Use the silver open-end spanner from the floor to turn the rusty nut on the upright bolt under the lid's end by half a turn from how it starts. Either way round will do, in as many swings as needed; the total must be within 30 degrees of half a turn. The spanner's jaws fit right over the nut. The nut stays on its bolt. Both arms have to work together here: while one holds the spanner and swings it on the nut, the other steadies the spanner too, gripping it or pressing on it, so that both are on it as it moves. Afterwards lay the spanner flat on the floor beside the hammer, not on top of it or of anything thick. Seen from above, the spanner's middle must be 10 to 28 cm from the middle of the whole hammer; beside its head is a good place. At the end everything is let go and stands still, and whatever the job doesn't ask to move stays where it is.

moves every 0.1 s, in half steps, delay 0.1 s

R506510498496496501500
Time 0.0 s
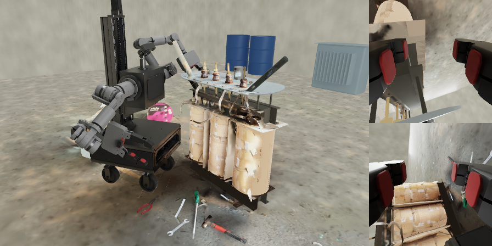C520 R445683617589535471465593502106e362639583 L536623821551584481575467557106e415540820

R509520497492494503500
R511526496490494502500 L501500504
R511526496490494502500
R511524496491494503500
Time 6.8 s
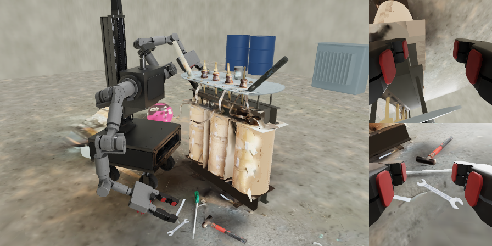C520 R485770600587549505496517402106e391649583 L536623821552584481575467557106e415540820

R505514507496496501500
R503514508496496501500
R503512509496496501500
R503510509
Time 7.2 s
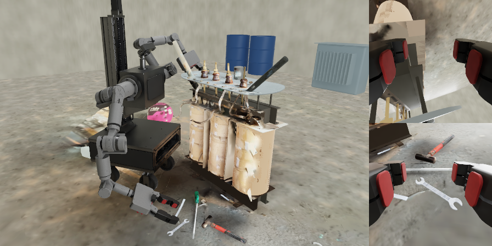C520 R486773600587550506498514401106e393650584 L536623821552584481575467557106e415540820

R501510508498496501500
R501510508496496501500
R501508508
R501508508498498501500
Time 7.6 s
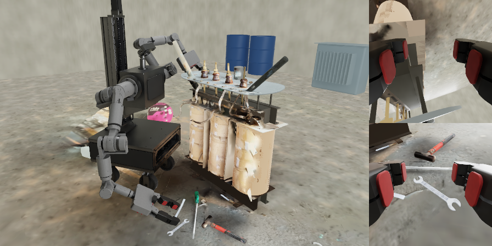C520 R487775600586551506500512401106e394651585 L536623821552584481575467557106e415540820

R502506510
R501506508498496501500
R501506508
R499506509
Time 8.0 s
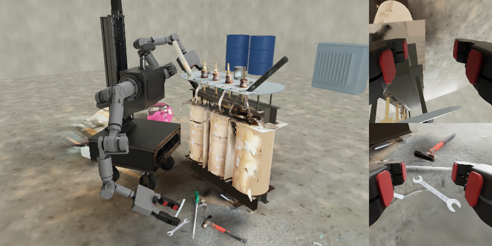C520 R488776599586551506501510401106e394651585 L536623821552584481575467557106e415540820

R499506509498498501500
R501506508
R499506509
R500506511500498500500
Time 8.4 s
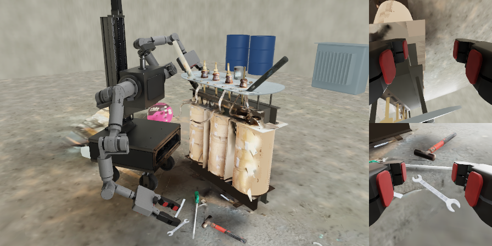C520 R488777599586551506502509400106e395652585 L536623821552584481575467557106e415540820

R499506509
R500506511498496501500
R499506509
R501506508
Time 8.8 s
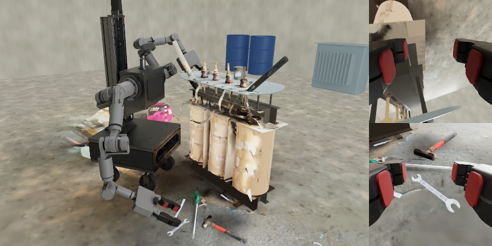C520 R488777599585552507503508400106e395652586 L536623821552584481575467557106e415540820

R499504509
R498502511
R497502510
R497502510
R498502507
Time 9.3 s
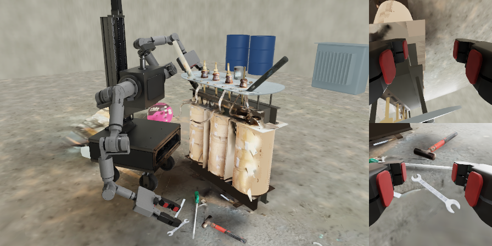C520 R489778599585552507503508400106e395653586 L536623821552584481575467557106e415540820

R499500504
hold
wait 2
R499510503
R499520503
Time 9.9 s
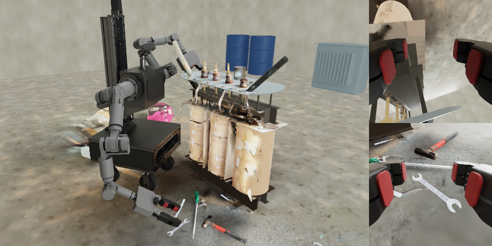C520 R488778600585552507504508400106e395653587 L536623821552584481575467557106e415540820

R498522505
R498518505
R498516505
R497516503
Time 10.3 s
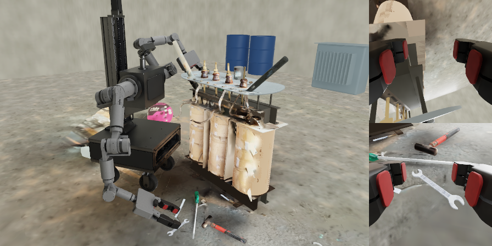C520 R488783601585552507504508400106e396657590 L536623821552584481575467557106e415540820

R497512503
R499510503
R501512502
R501512502
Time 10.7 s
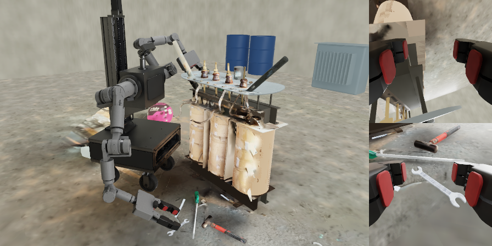C520 R488785601585552507504508400106e396660593 L536623821552584481575467557106e415540820

R499510503
R498508501
R500508500
R501506502
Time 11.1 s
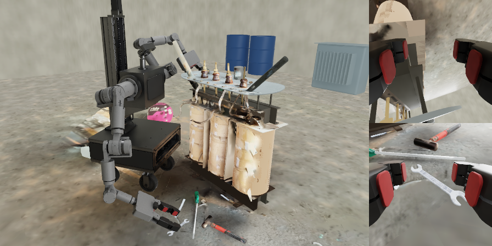C520 R487787601585552507504508400106e396662596 L536623821552584481575467557106e415540820

R501506502
R499506503
R499506503
R500506500
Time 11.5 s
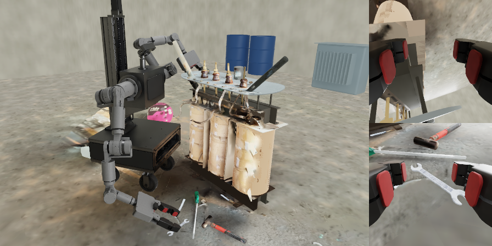C520 R487789601585552507504508400106e396663598 L536623821552584481575467557106e415540820

R500504500
R500504500
R500506500
R499506503
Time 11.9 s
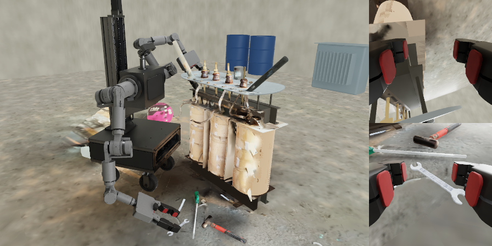C520 R487790601585552507504508400106e397664599 L536623821552584481575467557106e415540820

R499504503
R500504500
R500504500
R499504503
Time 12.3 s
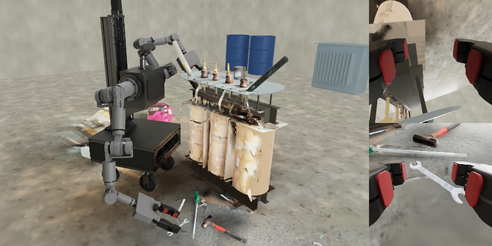C520 R487791601585552507504508400106e397666601 L536623821552584481575467557106e415540820

hold
hold
hold
hold
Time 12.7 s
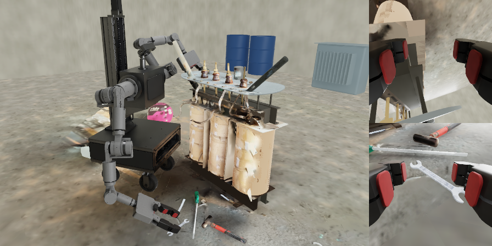C520 R487791601585552507504508400106e397666602 L536623821552584481575467557106e415540820

hold
R500504500
R500506500
R501506502
R501506502
R501506502
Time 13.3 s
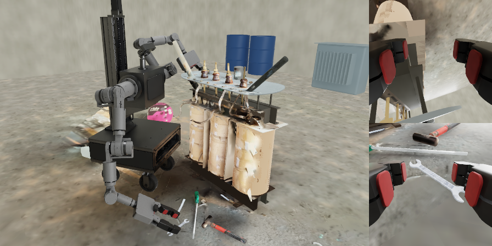C520 R487792601585552507504508400106e397667604 L536623821552584481575467557106e415540820

R501506502
R500504500
R491504510
R481504518
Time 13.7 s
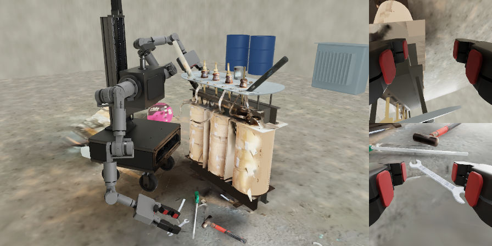C520 R488792601586551507504507400106e397669607 L536623821552584481575467557106e415540820

R485504512
R484502510501502497500e489510517
R480502516501506497500e483512523
R483502519e488504507
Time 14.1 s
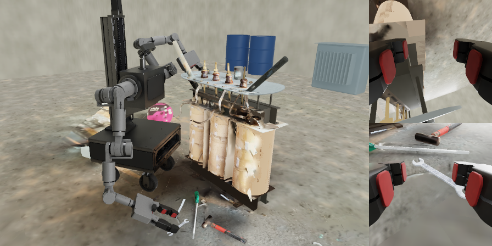C520 R485792604586550506503507400106e395670609 L536623821552584481575467557106e415540820

R484504514501504497500
R481504518501506497500e484516533
R482504521e487504511
R469512539504508499500e480516537
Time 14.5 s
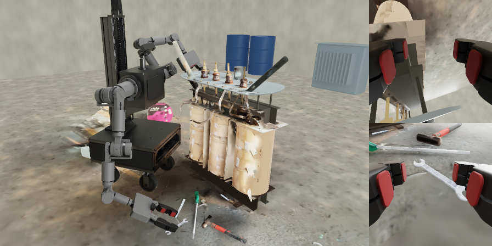C520 R483792605587549504501506400106e393672612 L536623821552584481575467557106e415540820

R471510538501506497500
R485504523504506499500
R487502522504504499500
R486502524504506499500
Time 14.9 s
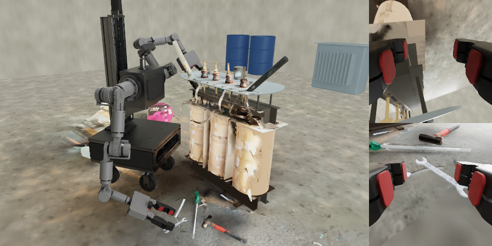C520 R480792610589546500498505400106e390674618 L536623821552584481575467557106e415540820

R487502522504506501500e490498497
R489502521e491498493
R476510545507506502500e485500505
R485504529502506499500e489506521
